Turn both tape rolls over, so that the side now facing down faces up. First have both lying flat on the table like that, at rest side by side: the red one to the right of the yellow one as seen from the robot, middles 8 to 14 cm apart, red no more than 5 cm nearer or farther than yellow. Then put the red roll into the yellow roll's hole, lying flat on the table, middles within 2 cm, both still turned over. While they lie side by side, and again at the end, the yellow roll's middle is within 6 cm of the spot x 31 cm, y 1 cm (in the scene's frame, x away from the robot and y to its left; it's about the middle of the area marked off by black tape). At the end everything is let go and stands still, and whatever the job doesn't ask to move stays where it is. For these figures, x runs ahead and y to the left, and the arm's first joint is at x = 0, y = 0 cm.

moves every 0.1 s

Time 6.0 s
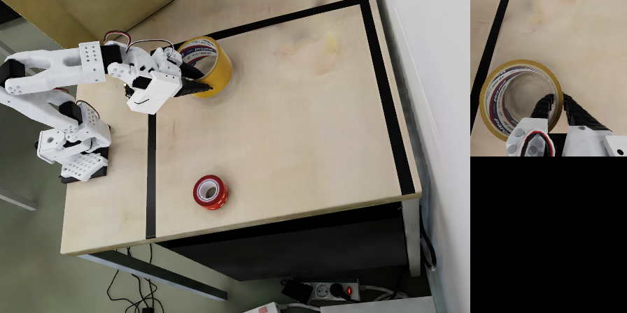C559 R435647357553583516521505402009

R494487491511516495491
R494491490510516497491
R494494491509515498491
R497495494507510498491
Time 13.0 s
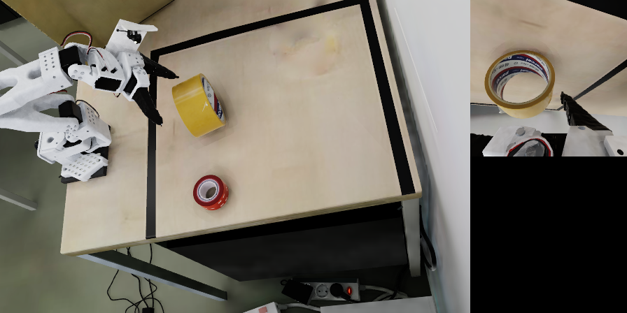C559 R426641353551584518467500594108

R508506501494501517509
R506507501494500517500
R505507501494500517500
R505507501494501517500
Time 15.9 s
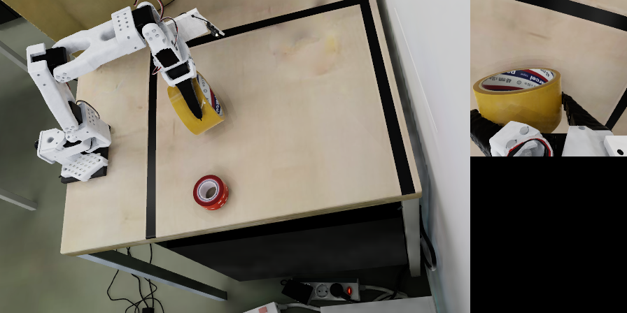C559 R432646353500600500470500595087

R508492501506500480490
R506498500506500481490
R507498501506500480490
R507499501506501481490
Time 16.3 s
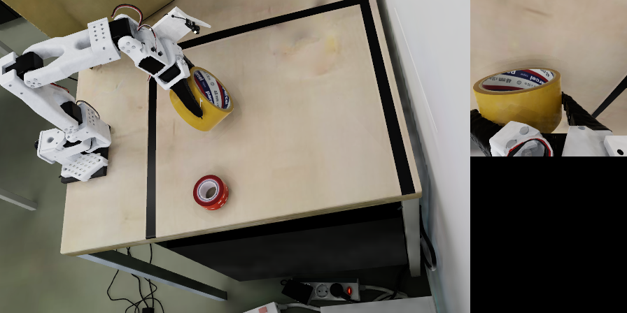C559 R435645353528596508471500596087

R507500501506501481490
R508499501506500480490
R508498500506500480490
R507498500506501480490
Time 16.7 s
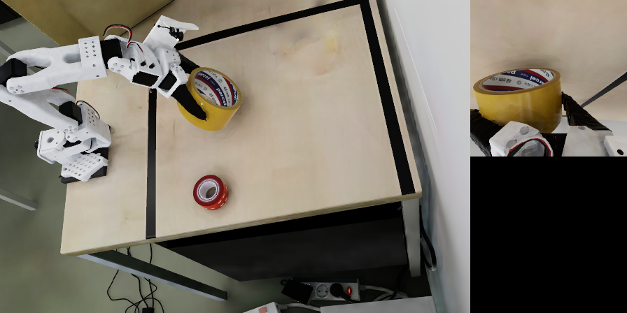C559 R438645353550585514472500596087

R507498501506501480490
R507499501505500480490
R507500500505500480490
R507499500505501480490
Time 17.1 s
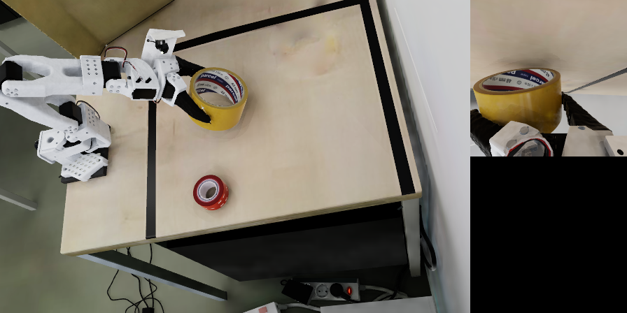C559 R440646353572566520473500596087

R507499500506501481490
R506499500505501481490
R506499500505500481490
R507499500505500482490
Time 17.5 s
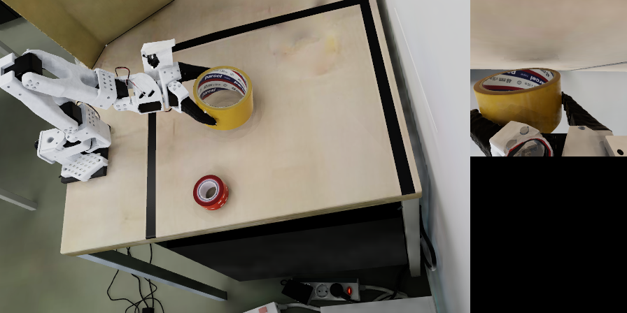C559 R444646354589538524474500597087

R507498500505501482490
R506502500504500484490
R506504501503500487490
R505504500502500490490
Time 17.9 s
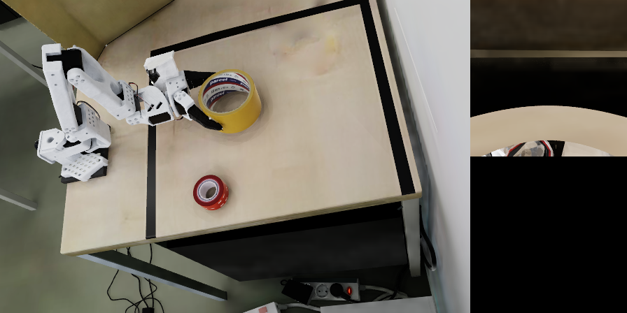C559 R445649354595520525474500597087

R504502500501500493490
R503502501501500496490
R503502501501500497490
R502503501501500497490
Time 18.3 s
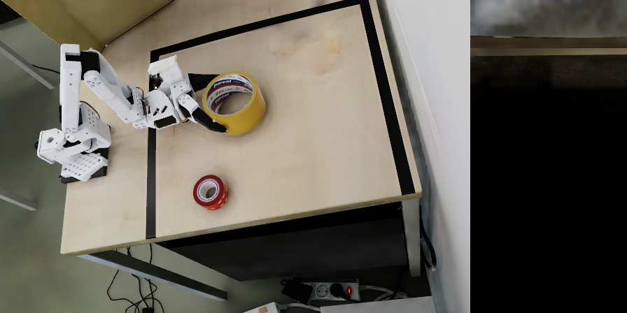C559 R446650354596515525475500597087

R501503501
hold
hold
hold
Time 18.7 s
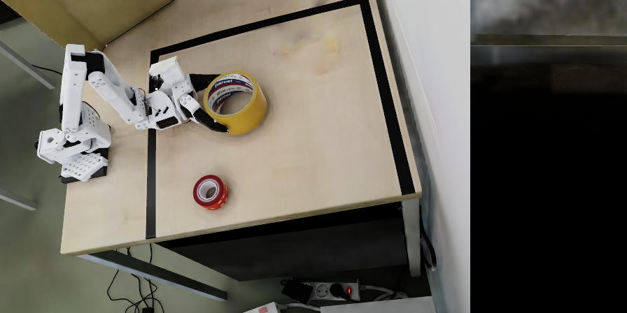C559 R447650354596513525475500597087

hold
R499500504500498500514
R497500509500496500512
R495493504498498506510
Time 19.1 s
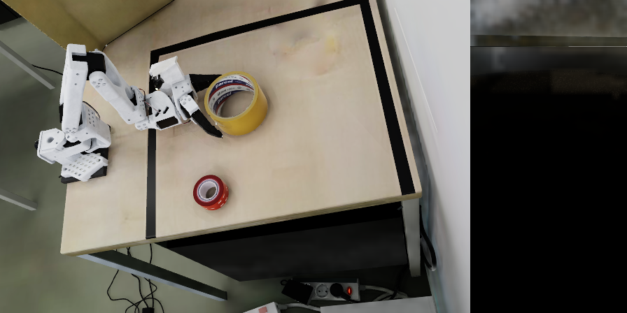C559 R446650354595515526474500597097

R494484499496499512500
R494480494494501512500
R495482491493502511500
R498487481490505509500
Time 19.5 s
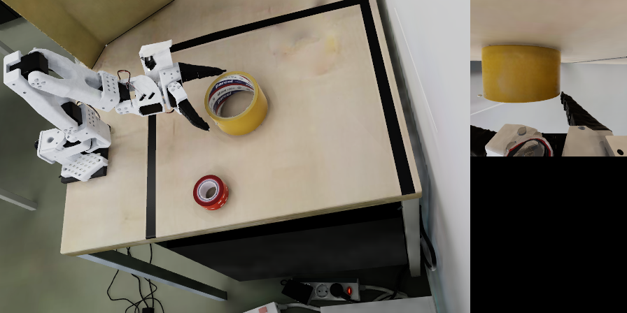C559 R445644352591535522475503597098

R501490473486506508500
R500495469484506509500
R501496468484506506500
R500497468484505507500
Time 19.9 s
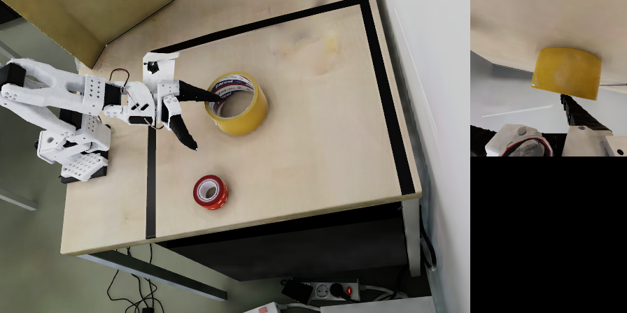C559 R443644339585552504482523596098

R498498468483504509500
R496498468484503509500
R492501467485503512500
R490502467486502513500
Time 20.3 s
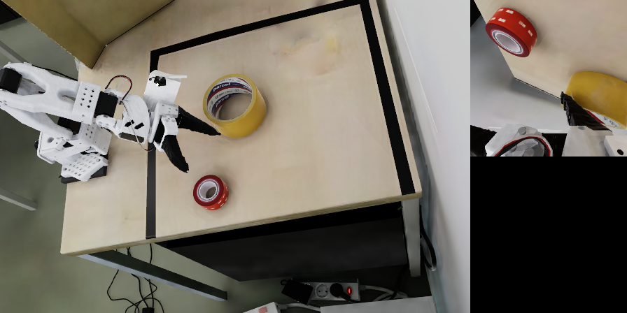C559 R441645325574566487479541589098

R490500469486501512500
R491499474487497512500
R492499479487494512500
R494498485487491509500
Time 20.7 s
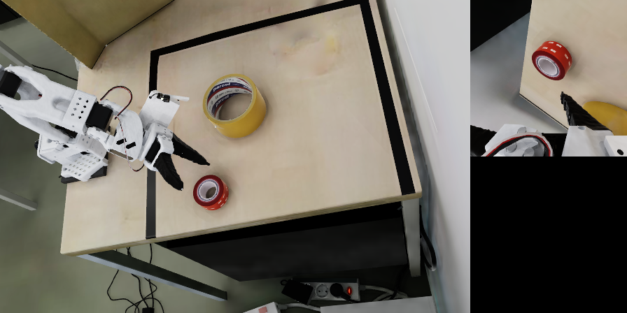C559 R437645316564574478468552579098

R495500489487489508500
R496499492487487507500
R497499493487487508500
R497499493488487508500
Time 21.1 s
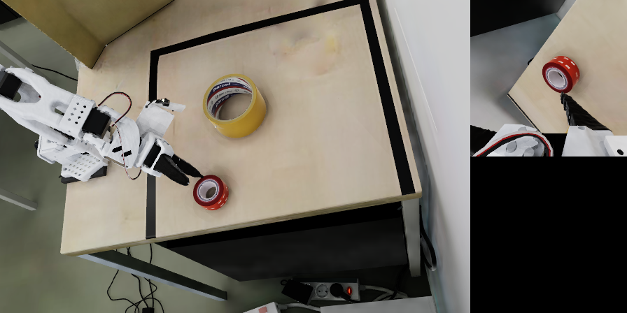C559 R435646312558577474445561558098

R497499492488487507500
R496499492488487508500
R496499493489487508500
R498498496494493504500
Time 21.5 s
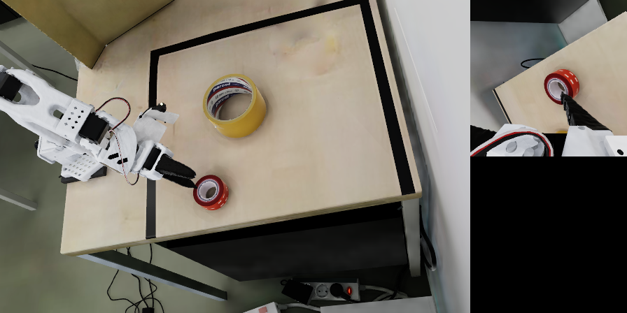C559 R434646309554579472430561537098

R497499496494493505500
R497499494490488507500
R498499495493492504500
R498499495494492505500
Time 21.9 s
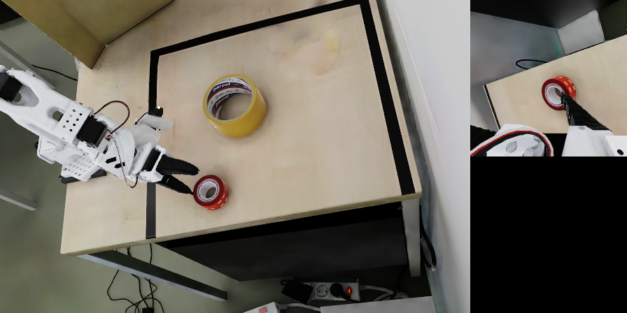C559 R433646308552580471422559523098

R497499494491487508500
R498499495494492505500
R499499498489480510500
R499499500481462519500
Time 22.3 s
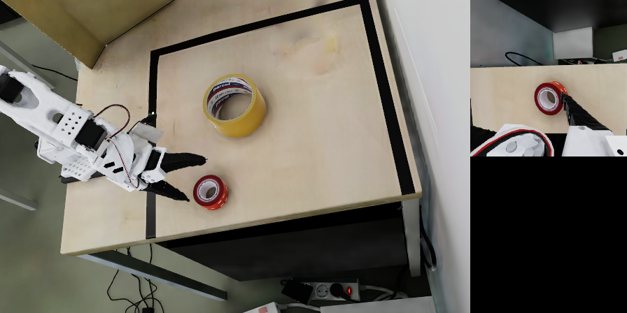C559 R431646307546584472411544487098

R500498499481457520500
R500498499482457520500
R500498499483456519500
R500499500484454518500
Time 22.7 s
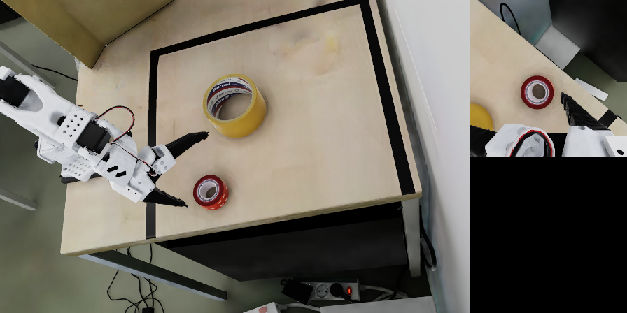C559 R431646307537590477435507424098

R501499499492475509500
R501498499498496501500
hold
hold
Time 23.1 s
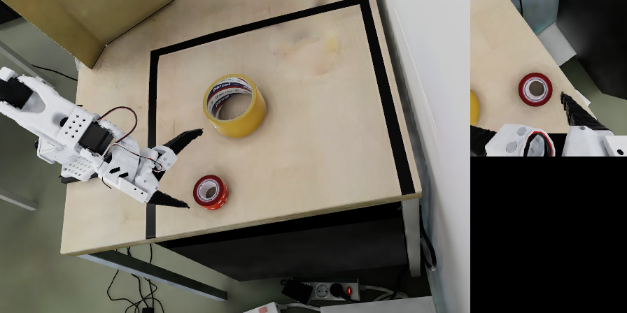C559 R431646307535591477447500415098

R501506501500499500473
R503513502500498500473
R504515502500498500481
R502515503501498501495
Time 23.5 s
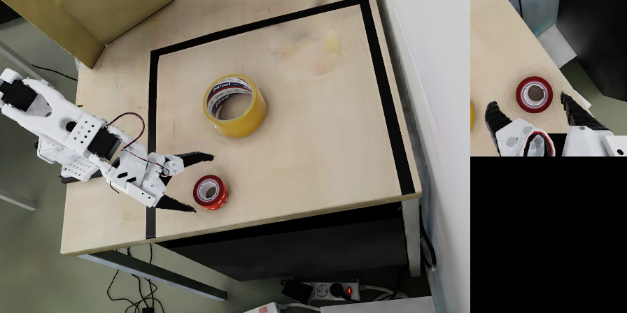C559 R433650306536590477447500415072

R501512502
R500507503
R501506503
R502507503
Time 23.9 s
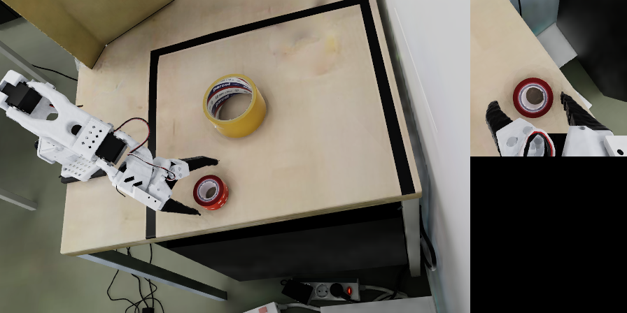C559 R433653306536590477447500415071

R501508503
R501508503
R501509503
R501505503
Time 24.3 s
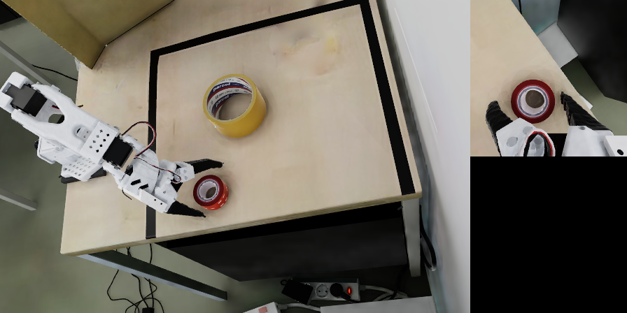C559 R434656305536590477447500415071

R500502503
R500501503
R500501503
R500501503
R500500502
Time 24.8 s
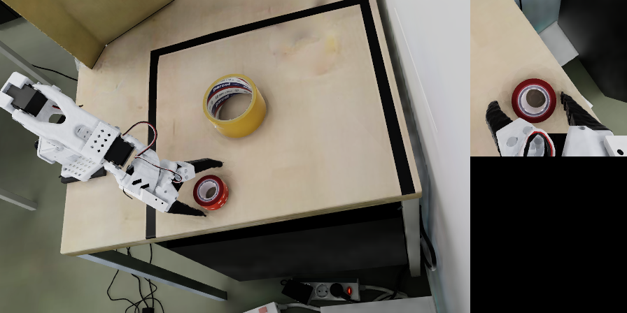C559 R434656306536591478448500415071

hold
hold
hold
hold
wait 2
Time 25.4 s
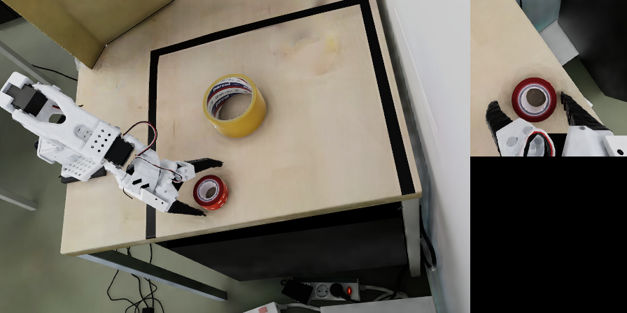C559 R433657306535591478448500415071

R502500502500498500460
R503499503500498500460
R503499502499498499472
R503499502499498499480
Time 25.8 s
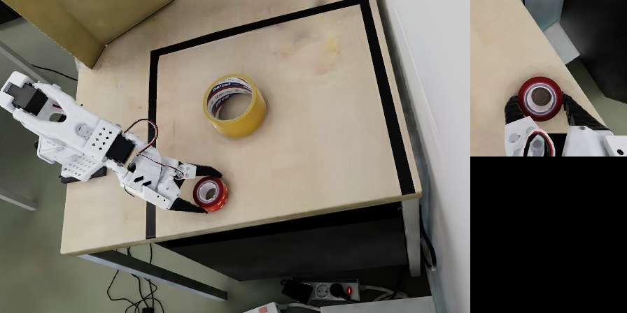C559 R434656307536591478450500413051

R500488510499501492480
R497477516498504485480
R495479520500506483490
R492488523504507484490
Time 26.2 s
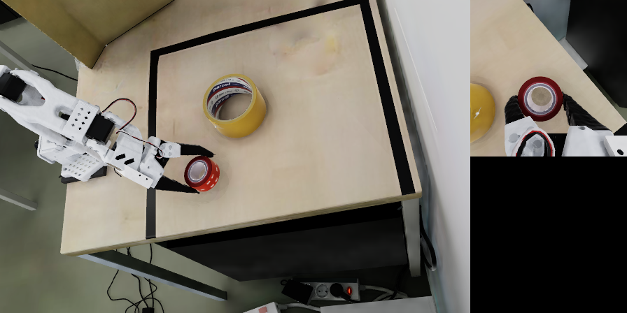C559 R433650315552582476445511417051

R492493521506508485490
R493494517508509487490
R494496512510510490490
R497497507510511491490
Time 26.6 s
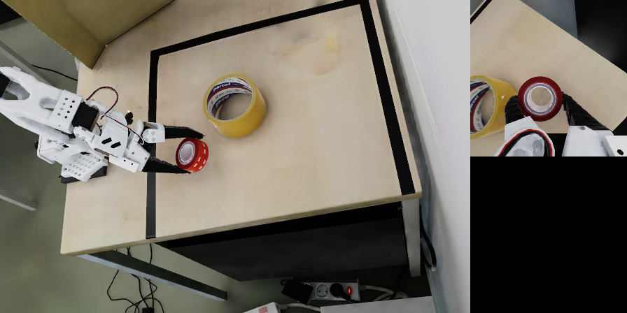C559 R430648321562576478438529427051

R498497505511512492490
R498497505512512492490
R498497504512512493490
R498498504512511493490
